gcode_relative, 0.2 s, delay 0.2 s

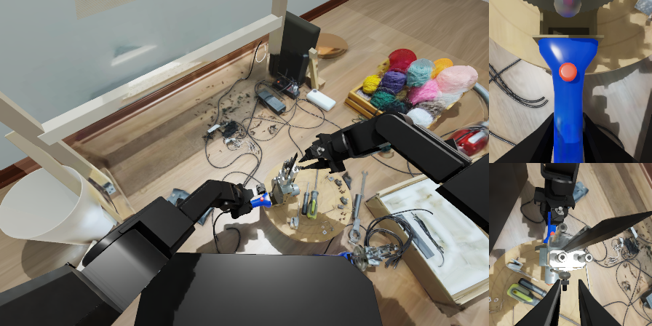R 523 -128 239, 5 62 -78, 92 28 27, 18. L 476 25 21, 13 -44 -89, -96 -29 0, 27. Base. Camera 218 28 768, 50 2 -87, 2 -100 -1

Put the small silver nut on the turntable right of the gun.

T1 G91 G1 X-1.7 Y-0.3 Z-1.9 A-0.2 B0.1 C0.0 S18.2
T2 G91 G1 X0.0 Y0.0 Z0.1 A0.0 B0.0 C0.0 S17.3
